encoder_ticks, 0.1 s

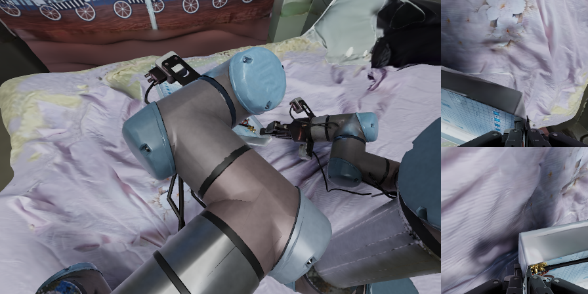R joints 57 -78 143 -156 -39 -15, 488 -188 102, 44 65 -62, 9 66 75, 5. L joints 32 -95 106 -91 -52 -64, 469 86 338, 46 43 -77, -16 90 41, 4. Camera 162 36 785, 40 -9 -91, -21 -98 0
2701,1165,3672,269,1609,1879,5,2410,963,3254,1012,1455,1318,4

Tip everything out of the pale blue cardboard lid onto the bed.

2697,1147,3675,294,1602,1867,0,2409,955,3258,1016,1447,1312,0
